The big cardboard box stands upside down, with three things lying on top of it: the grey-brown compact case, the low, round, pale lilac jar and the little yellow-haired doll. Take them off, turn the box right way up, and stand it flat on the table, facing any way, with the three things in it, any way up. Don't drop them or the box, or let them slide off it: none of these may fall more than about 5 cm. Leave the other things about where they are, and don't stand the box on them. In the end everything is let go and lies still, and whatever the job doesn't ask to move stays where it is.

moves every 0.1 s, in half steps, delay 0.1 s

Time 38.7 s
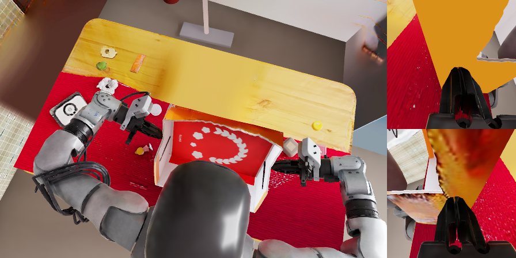C572 R550668278410541513531541586000e581631230 L480668296584541464482459411000e429629272

R488506536519490495500 L522508524519510493500
R492506543527488492500 L524512533528510496500
R492510545526488490500 L524514533528510498500
R492514547528490487500 L523516536531510499500
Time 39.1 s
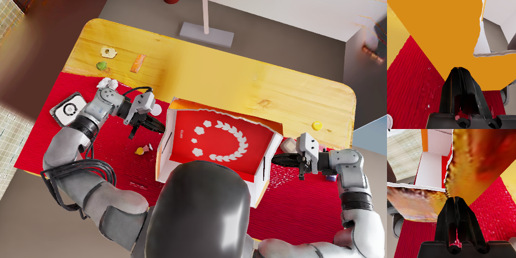C572 R551671283412545515532532589000e579634234 L482670302583544467480468407000e432633275

R492516547529490485500 L525520537533510499500
R494520543531490484500e489508531 L524522533535510500500
R490524537531490484500e490506527 L523524529535508500500
R487526532531490484500 L522526524537508500500
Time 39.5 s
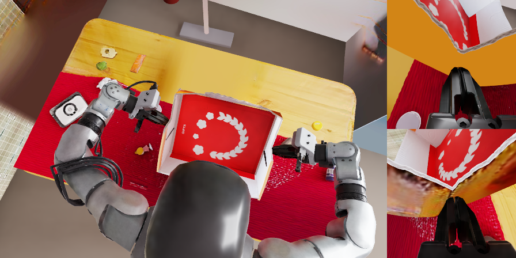C572 R553675290417552520532515593000e578636238 L483675308581552473479484404000e435636278

R486528530529492485500 L522528524537508500500
R486530528531490483500 L521530520537508500500
R488530527529492483500 L520530516534508498500
R487532522529492485500 L519530512533508499500
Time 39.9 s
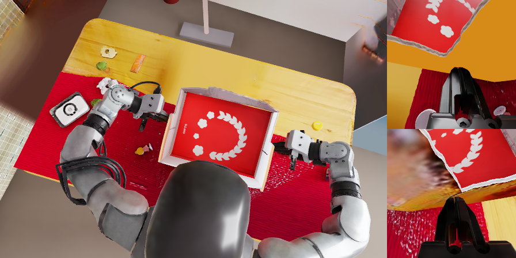C572 R554681294423558527532497595000e576638240 L484682313579559483478502402000e436639278

R486530520527492485500 L519530510533506499500
R483530516528492487500 L518528508530506497500
R485528516526494490500 L518528508530506495500
R485524516525494492500 L518524508527506494500
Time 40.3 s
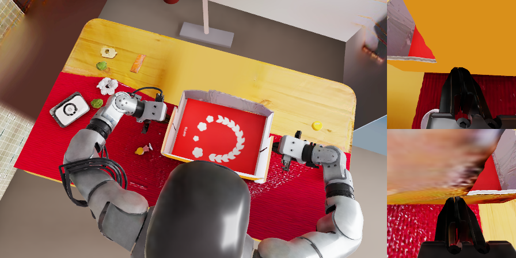C572 R555688296430562535531482593000e575641241 L485689315578562493478517404000e437642277

R485520516523492495500 L518520508525506492500
R484512512516494498500 L517512502515506494500
R483506506510494500500 L514502499509506494500
R492498500505492503500 L504496499505506495500
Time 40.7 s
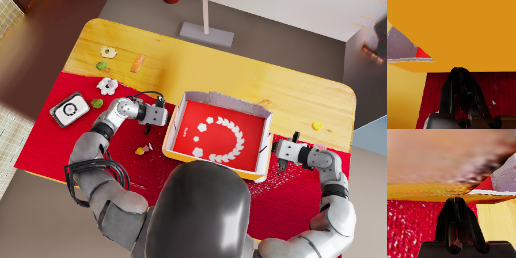C572 R555692298432561541529471591000e573643241 L485693316579562499478527406000e439645277

R503496497505492503500 L492494500503506495500
R514484489503494503500 L479484497501504498500
R521472483 L470472497
R521462477 L469462491
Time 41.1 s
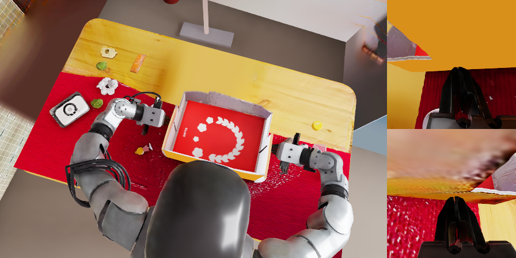C572 R557691296430560540527471592000e573644242 L483692315579561498476528407000e438645276

R508460473 L478458485
R503470487 L488468491
R498482500 L500480498
R496492507 L505490503
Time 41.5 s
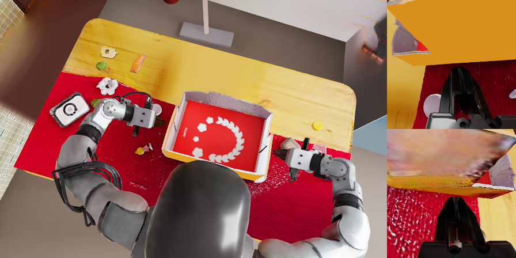C572 R560686291430560539526471592000e577640236 L478687313579561497475528407000e434641274

R497494505 L501494504
R499496504 L501494506
R501496506 L499494504
R503496505 L499494504
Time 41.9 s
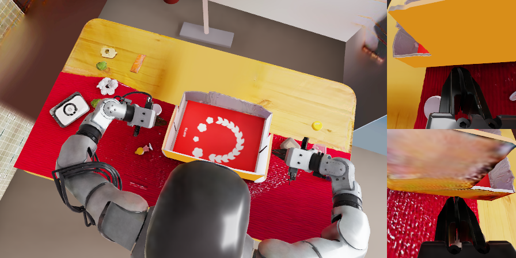C572 R559686292430559539526471592000e577640236 L479687313580560497475528407000e434641274

R501496504 L501494504
R499496504 L501494504
R499496506 L499494504
R499496504 L499494506
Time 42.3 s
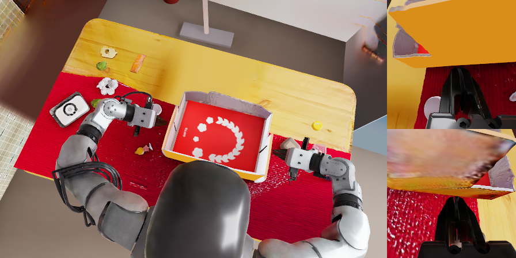C572 R559686291430559539527471592000e577640236 L479687313580560497475528407000e434641274

R499496504 L499494506
R501494504 L499494506
R501494506 L499494506
R501496506 L499494506
R501496506 L501494506
R501494504 L501494506
R499494504 L501494506
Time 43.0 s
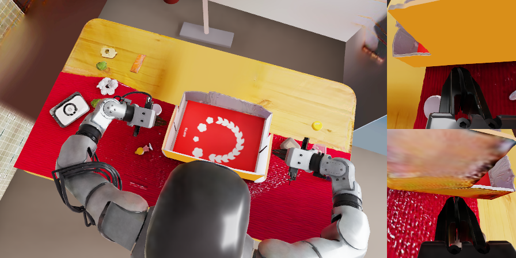C572 R559686292430559539527471592000e577640236 L479687313579561497475528407000e434641274

R499494504 L501494506
R501496506 L501494506
R501496506 L501494504
R503496505 L501494504
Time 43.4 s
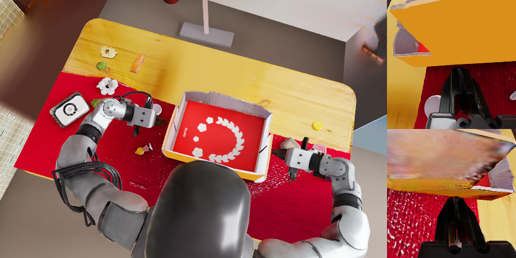C572 R559686292430559539526471592000e577640236 L479687313580560498476528407000e434641274

R501496504 L500496502
R501496506
R499494506
R499494506
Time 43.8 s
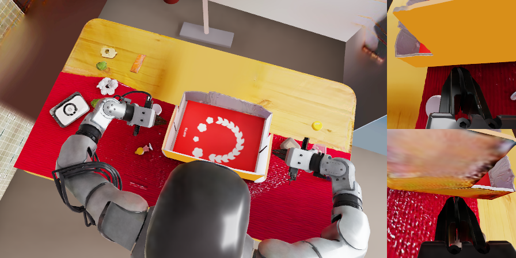C572 R559686291430559539527471592000e577640236 L479687313580560498476529407000e434641274

R499494504
R501494506
R503494505
R503496505
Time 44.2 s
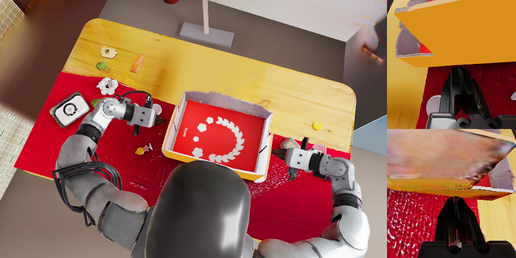C572 R559686292430559539526471592000e577640236 L479686313580560498476529407000e434641274

R501494506
R501494506
R499494506
R499494506
R512494507496514499540 L484500485495492505540
R525496509487526497540 L469500472490484511540
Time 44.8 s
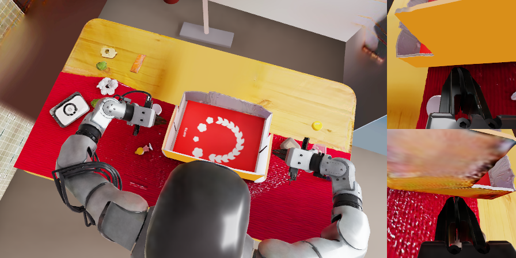C572 R560686292430560540528471592005e577639236 L478686313580561498476529407005e433640273

R533496509481534498540 L462502460484476512540
R533500509477534499540 L468500460482476510526
R535500508477536499539 L466500461482474510513
R535500508477536497524 L466502459482474510500
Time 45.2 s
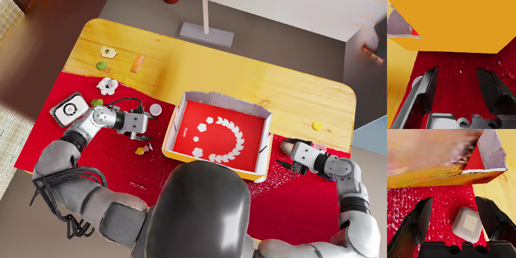C572 R565686292439566545544481588066e579635233 L470686307573568503486520403053e427631268

R535498510479536497508 L463504457482474512500
R537498510479536497500 L461502458482474512500
R539498509479536497500 L459504458482474512500
R539496509479536497500 L457504459480472513500
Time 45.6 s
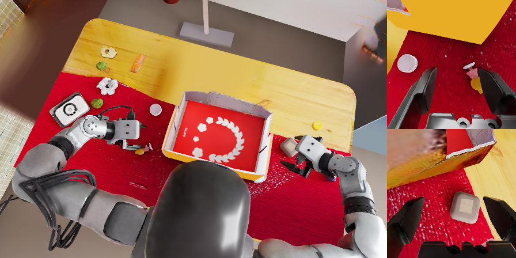C572 R571686293451573547562492578081e580632232 L462686300566575507500510400055e426620264

R535498508481532498500 L465504463484476510500
R532498505485528497500 L466506467486480509500
R526498504489520498500 L475508473487484507500
R520496506491516498500 L476508477489488507500
